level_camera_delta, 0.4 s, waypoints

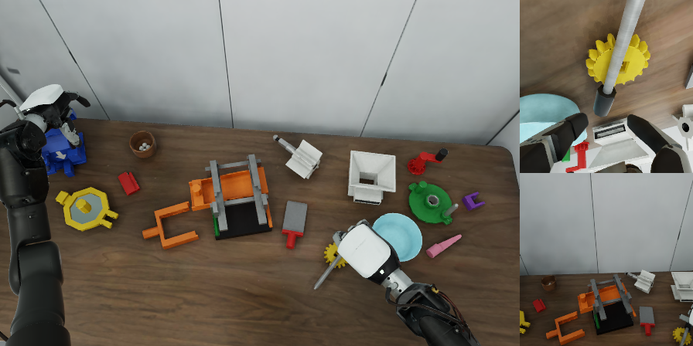R 214 943 283, 18 80 56, -86 -15 49, 38, tips -6 127 182, -7 183 178, -16 123 108, -30 128 112, -51 130 118. L -411 837 539, 44 90 -1, 3 0 100, 90, tips 55 104 170, 52 218 160, 39 129 100, 54 131 101, 76 130 103. Camera 1005, 0 90 44, 100 0 0

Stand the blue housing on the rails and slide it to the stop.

R500500500500500500506t500500500i500500500 L378495510498463476506t500501500i500499500
